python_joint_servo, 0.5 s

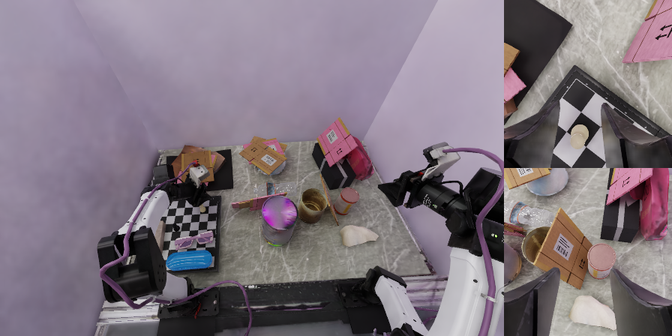R joints -31 46 73 -55 -44 -21, 220 -313 347, 90 26 -34, 28 -96 0, 48. L joints 10 88 59 -28 46 49, 362 259 127, 49 -66 -57, -80 -60 -1, 40. Camera -82 72 826, 63 -1 -78, -5 -100 -3
right.servo_j([-0.547, 0.801, 1.267, -0.964, -0.769, -0.358])
right.gripper.move(0.048)
left.servo_j([0.175, 1.538, 1.023, -0.488, 0.811, 0.854])
left.gripper.move(0.040)

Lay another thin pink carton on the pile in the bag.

left.servo_j([0.082, 1.448, 0.885, -0.502, 0.974, 1.260])
